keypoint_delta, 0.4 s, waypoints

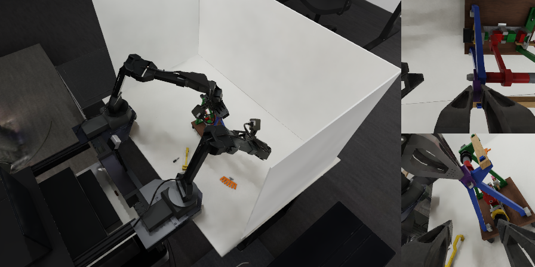R 137 1021 741, -59 31 75, 74 56 36, 54. L 89 986 820, 23 96 14, -49 -1 87, 8. Camera 1231, 0 81 58, 100 0 0

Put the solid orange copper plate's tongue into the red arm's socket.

R501501500497497499503502502 L499502500493500514508500488
